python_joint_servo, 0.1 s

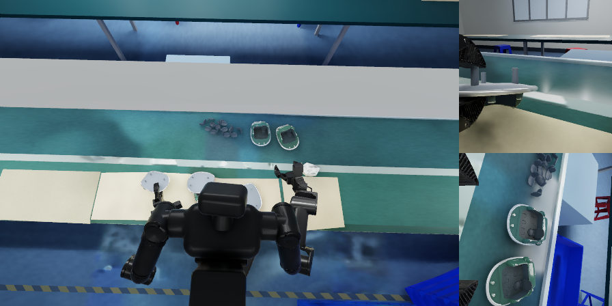R joints 31 -14 -23 -129 -8 39 30, 379 -343 226, 79 21 -58, 25 -97 0, 105. L joints 46 22 1 -99 -53 16 25, 241 435 110, 88 31 -35, -32 -15 -93, 35. Camera -33 -22 1506, 34 1 -94, 3 -100 0
right.servo_j([0.545, -0.237, -0.404, -2.259, -0.140, 0.688, 0.521])
right.gripper.move(0.105)
left.servo_j([0.810, 0.385, 0.015, -1.720, -0.919, 0.275, 0.441])
left.gripper.move(0.035)

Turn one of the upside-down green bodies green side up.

right.servo_j([0.567, -0.290, -0.394, -2.255, -0.209, 0.677, 0.461])
left.servo_j([0.899, 0.389, 0.053, -1.892, -0.888, 0.286, 0.358])
left.gripper.move(0.000)
